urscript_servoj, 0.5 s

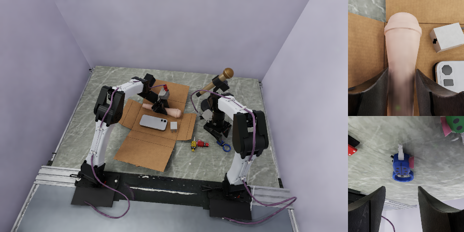R joints 14 107 72 -68 5 -35, 256 -278 53, -17 -14 -98, 75 -66 -3, 47. L joints -21 139 107 -51 63 74, 410 21 32, -22 -86 -45, -98 20 10, 35. Camera -173 -46 924, 53 2 -85, 8 -100 2
servoj([0.2414, 1.8706, 1.2523, -1.1825, 0.0946, -0.6062]) # right
rq_move(118) # right
servoj([-0.3608, 2.4319, 1.8650, -0.8931, 1.0998, 1.2873]) # left
rq_move(151) # left

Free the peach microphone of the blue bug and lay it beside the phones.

servoj([0.2448, 1.8377, 1.2804, -1.2017, 0.0952, -0.6004]) # right
rq_move(117) # right
servoj([-0.3610, 2.4421, 1.8734, -0.8988, 1.0900, 1.2800]) # left
rq_move(255) # left
